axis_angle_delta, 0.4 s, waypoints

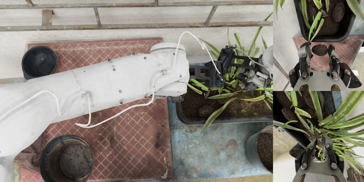R 447 -332 164, -2 12 -99, 89 -44 -7, 13. L 432 -128 191, 12 -26 -96, -99 1 -13, 53. Camera 222 1 935, 26 -1 -97, -2 -100 0

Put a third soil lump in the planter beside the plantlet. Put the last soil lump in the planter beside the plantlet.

right position: 0.4 -1.4 0.3; rotation: 0.18 0.12 -0.98 6.9; gripper: 0.0
left position: -0.3 -3.9 -0.2; rotation: -0.10 -0.16 0.98 1.6; gripper: 3.9
